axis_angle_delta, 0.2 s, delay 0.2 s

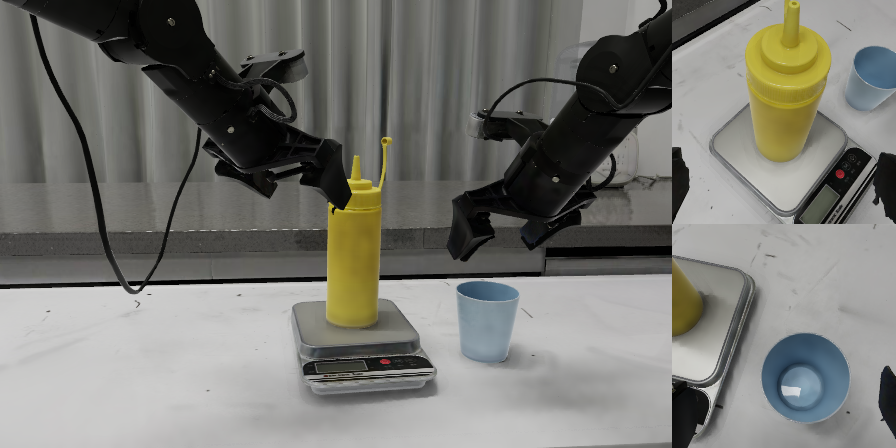R 276 -180 148, 58 25 -77, 39 -92 0, 98. L 266 34 208, 55 -51 -66, -68 -73 -1, 98. Camera -285 19 291, 98 -4 -21, -4 -100 0

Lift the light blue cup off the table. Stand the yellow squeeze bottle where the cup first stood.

right position: -0.8 -1.7 -1.9; rotation: -0.30 0.79 -0.54 4.6; gripper: 9.9
left position: 0.6 -0.6 1.1; rotation: -0.68 -0.74 0.01 2.3; gripper: 9.9
